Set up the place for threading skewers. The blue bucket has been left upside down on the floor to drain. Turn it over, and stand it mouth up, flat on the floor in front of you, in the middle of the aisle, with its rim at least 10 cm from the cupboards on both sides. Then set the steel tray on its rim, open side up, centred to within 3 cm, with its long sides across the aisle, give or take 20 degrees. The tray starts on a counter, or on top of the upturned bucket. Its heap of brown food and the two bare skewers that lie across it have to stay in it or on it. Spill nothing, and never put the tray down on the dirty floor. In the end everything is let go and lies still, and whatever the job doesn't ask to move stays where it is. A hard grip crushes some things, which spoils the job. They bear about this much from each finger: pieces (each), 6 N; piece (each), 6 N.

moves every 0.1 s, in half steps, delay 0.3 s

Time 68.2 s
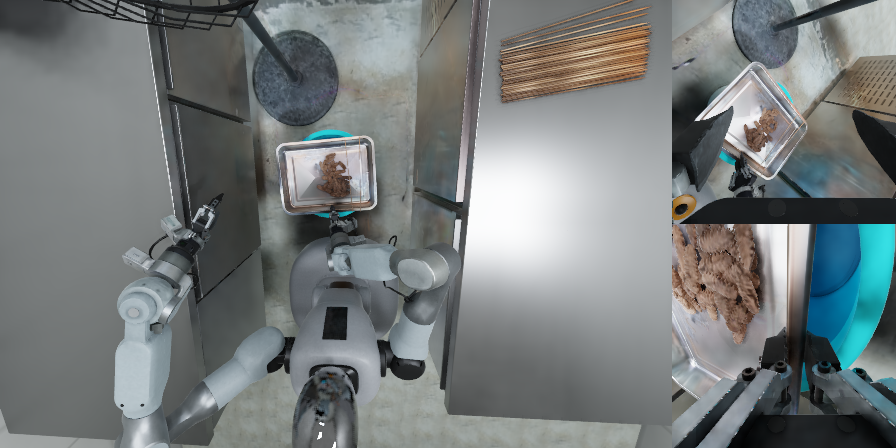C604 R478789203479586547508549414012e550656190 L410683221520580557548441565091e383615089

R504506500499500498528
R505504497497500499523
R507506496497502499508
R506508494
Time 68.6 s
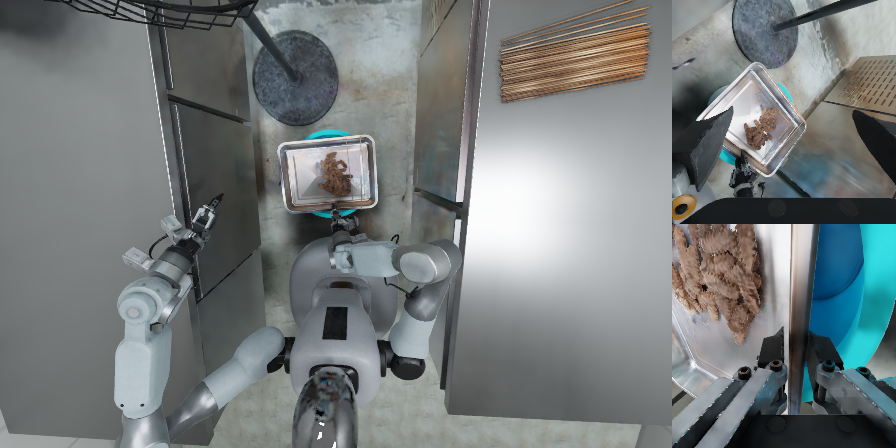C604 R478790204479585548508551414031e551660191 L410683221520580557548441565091e383615089

R506508491
R505508492
R504506495
R507484486
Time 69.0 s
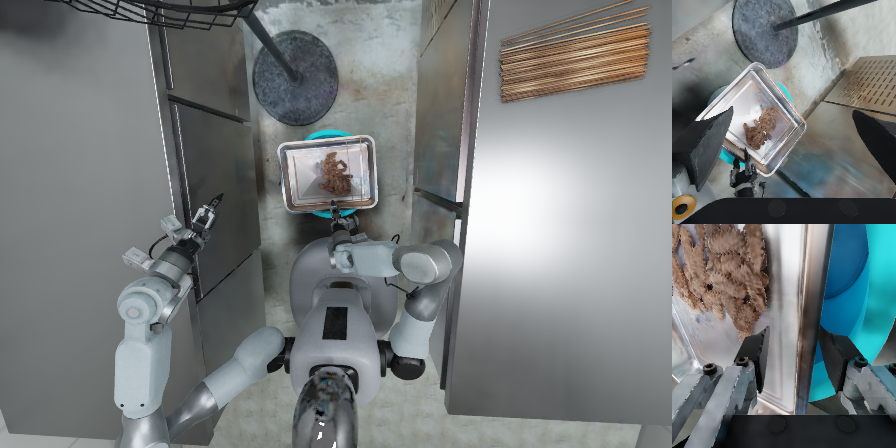C604 R479790204479585548508551414038e552660191 L410683221520580557548441565091e383615089

R511462476
R510438475500498500510
R510426475500498500510
R505412485501500502534e511412462
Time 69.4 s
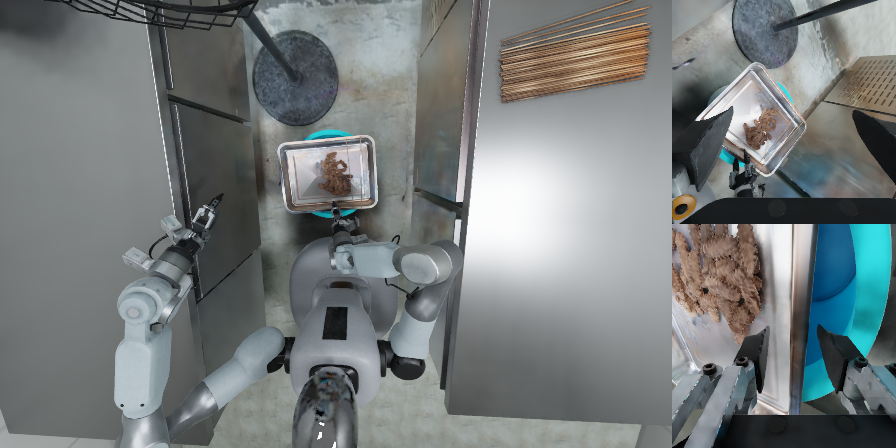C604 R480788202480586547507550414038e553656189 L410683221520580557548441565091e383615089

R499406491501500502529e505396449
R497416502503498501537
R497432502503498501523
R501462502502500499514e502458473
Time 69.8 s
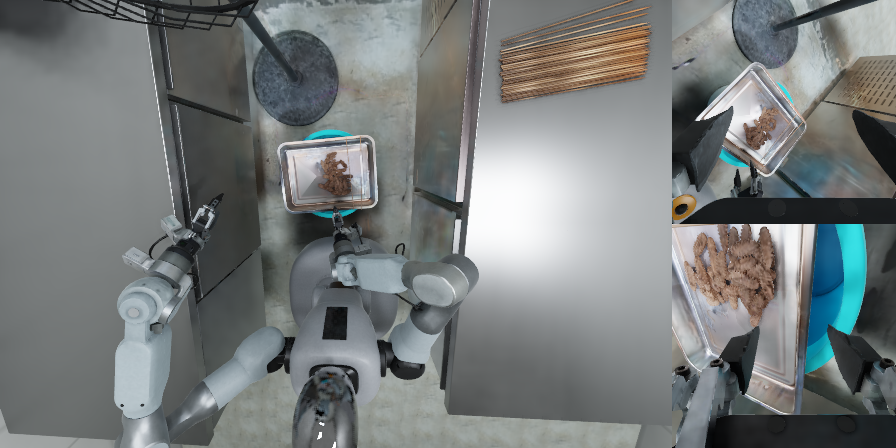C604 R482771198480586547507549413069e557643183 L410683221520580557548441565091e383615089

R498486501e490476485
hold
hold
hold
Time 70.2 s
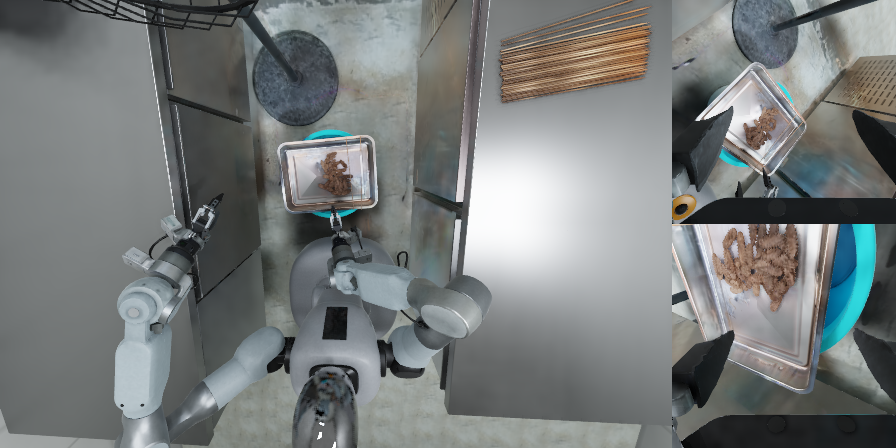C604 R481763198479585548508550414092e558633177 L410683221520580557548441565091e383615089

hold
hold
hold
hold
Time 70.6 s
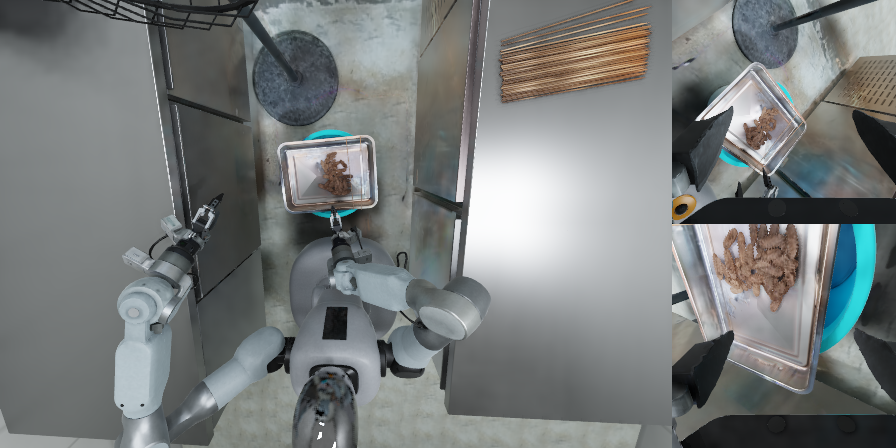C604 R481763198480585548508550414092e557632177 L410683221520580557548441565091e383615089

hold
hold
hold
hold
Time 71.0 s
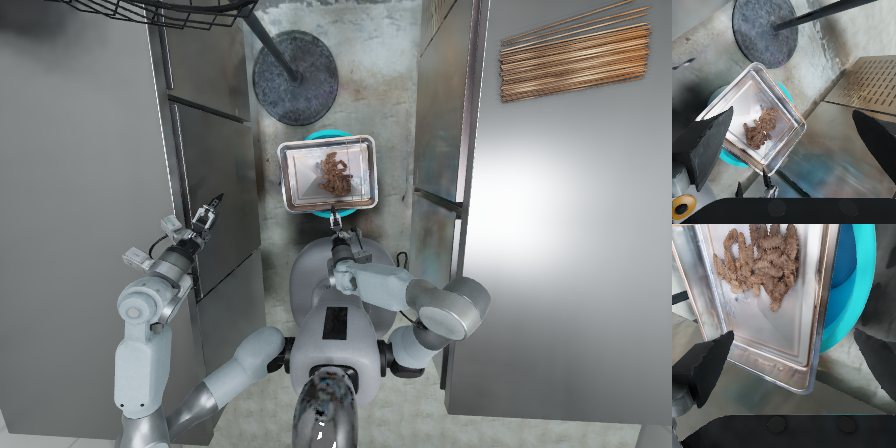C604 R482763198480585548508550414092e557632177 L410683221520580557548441565091e383615089

hold
hold
hold
hold
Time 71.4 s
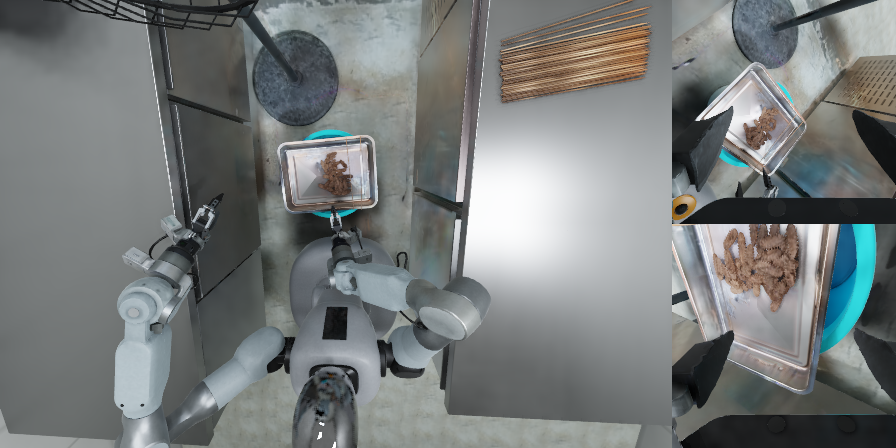C604 R482763198480585548508550414092e557632177 L410683221520580557548441565091e383615089

done
